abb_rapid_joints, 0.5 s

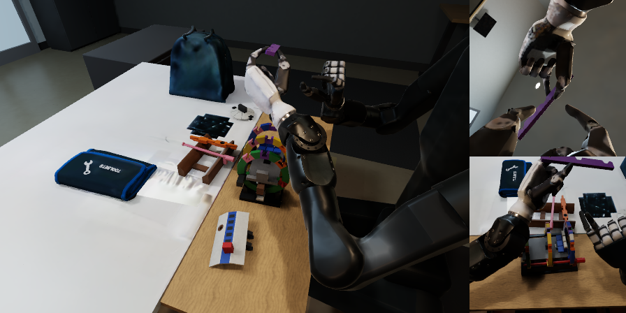R joints -21 -20 25 -11 -104 5 -56, 374 -43 287, 77 51 39, -62 43 65, 34, tips 9 89 177, 9 144 190, -6 89 119, -24 94 123, -44 99 121. L joints -46 25 -45 -13 -51 -6 35, 461 -12 363, -2 -85 52, 98 9 18, 19, tips -13 103 175, -12 147 178, 3 103 116, 23 104 115, 41 111 118. Camera 312 608 570, 28 -72 -63, -93 -36 0
T_ROB_R: MoveAbsJ [-21.2,-20.4,24.8,-11.4,-103.7,5.1,-56.5], vmax, fine, tool0;
T_ROB_R: g_MoveTo 34.4;
T_ROB_R: Set_thumb [8.8,89.0,176.8];
T_ROB_R: Set_index [9.0,143.7,189.8];
T_ROB_R: Set_middle [-5.8,89.1,118.7];
T_ROB_R: Set_ring [-24.1,94.1,123.4];
T_ROB_R: Set_little [-43.8,98.6,121.4];
T_ROB_L: MoveAbsJ [-46.4,24.9,-45.5,-13.3,-50.7,-6.0,35.2], vmax, fine, tool0;
T_ROB_L: g_MoveTo 19.0;
T_ROB_L: Set_thumb [-13.4,103.3,175.2];
T_ROB_L: Set_index [-12.2,147.1,178.2];
T_ROB_L: Set_middle [3.4,103.4,116.2];
T_ROB_L: Set_ring [22.6,103.8,115.3];
T_ROB_L: Set_little [40.6,111.5,117.8];

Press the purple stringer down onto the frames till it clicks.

T_ROB_R: g_MoveTo 39.4;
T_ROB_R: Set_thumb [8.9,89.8,176.6];
T_ROB_R: Set_index [9.0,143.3,189.7];
T_ROB_R: Set_ring [-24.1,94.1,123.3];
T_ROB_L: MoveAbsJ [-40.0,19.8,-41.5,-22.0,-63.7,-5.1,44.8], vmax, fine, tool0;
T_ROB_L: g_MoveTo 0.0;
T_ROB_L: Set_thumb [-13.4,103.2,175.2];
T_ROB_L: Set_index [-12.2,146.9,178.1];
